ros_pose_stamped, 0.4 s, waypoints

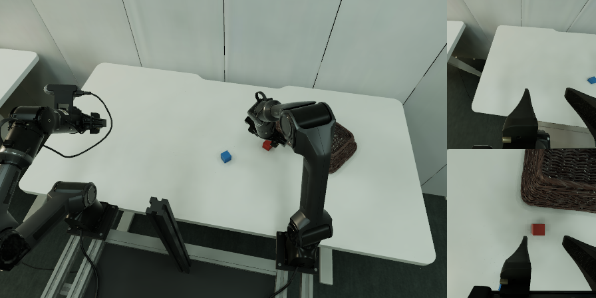R 373 -191 75, 29 -17 -94, -52 -86 -1, 69. L 187 328 285, 63 7 -78, 11 -99 0, 69. Camera -279 -140 915, 57 10 -82, 16 -99 -1
right_pose: {position: {x: 0.3726, y: -0.1913, z: 0.0754}, orientation: {x: 0.949, y: -0.266, z: 0.167, w: 0.044}}
right_gripper: {position: 0.0688}
left_pose: {position: {x: 0.1874, y: 0.3283, z: 0.2851}, orientation: {x: -0.941, y: -0.051, z: -0.333, w: 0.020}}
left_gripper: {position: 0.0693}

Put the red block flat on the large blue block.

right_pose: {position: {x: 0.3882, y: -0.1997, z: 0.0190}, orientation: {x: 0.947, y: -0.271, z: 0.167, w: 0.047}}
right_gripper: {position: 0.0649}
left_pose: {position: {x: 0.1873, y: 0.3286, z: 0.2851}, orientation: {x: -0.941, y: -0.050, z: -0.333, w: 0.021}}
left_gripper: {position: 0.0697}
